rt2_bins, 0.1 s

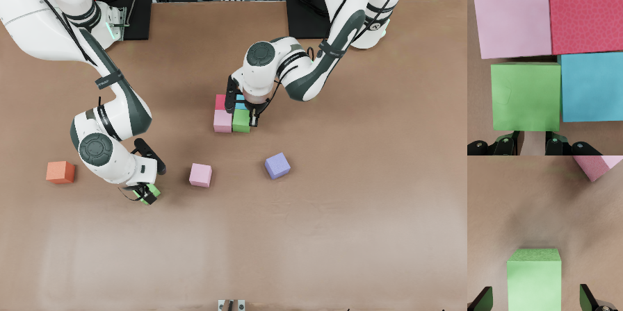R 630 -270 77, 0 0 -100, 73 68 0, 89. L 378 89 46, 0 0 -100, -99 14 0, 26. Camera 860 28 1034, -33 -1 -94, 0 100 -1

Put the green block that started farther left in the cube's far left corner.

0 128 128 128 128 128 128 0 128 128 128 128 128 128 180
